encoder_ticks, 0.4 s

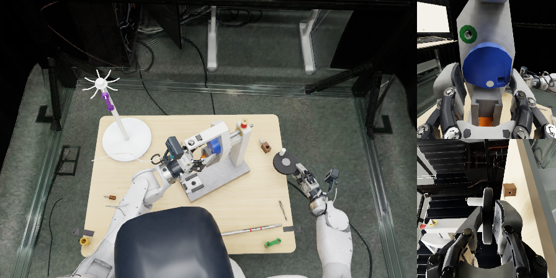R joints -95 -44 86 -61 51 -25 43, 484 -428 74, 92 39 -1, -3 5 -100, 15. L joints 80 -87 -64 -92 70 -34 3, 464 -75 300, 47 -84 27, -88 -47 7, 66. Camera 17 -44 1255, 44 -3 -90, -1 -100 2
962,1544,3028,1349,2633,1766,2538,15,2956,1063,1322,999,2849,1667,2080,66

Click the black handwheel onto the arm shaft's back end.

852,1547,3114,1127,2826,2043,2449,0,2956,1063,1322,999,2849,1667,2080,25
